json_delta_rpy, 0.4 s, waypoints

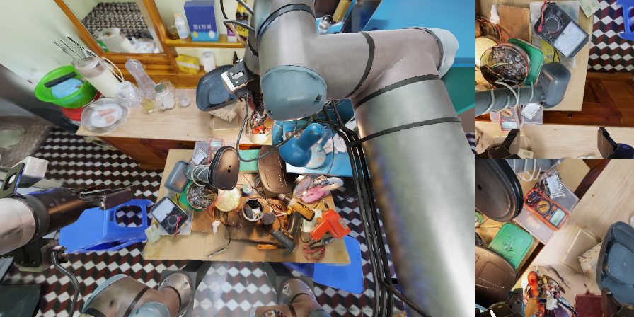R 665 -29 450, 32 12 -94, 76 56 33, 88. L 373 321 419, 47 0 -88, -1 100 -1, 88. Camera 305 -13 790, 41 3 -91, 3 -100 -2

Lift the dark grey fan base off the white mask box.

{"right": {"position": {"x": 131.7, "y": 117.1, "z": -121.9}, "rotation": {"roll": 8.5, "pitch": 8.9, "yaw": -19.8}}}
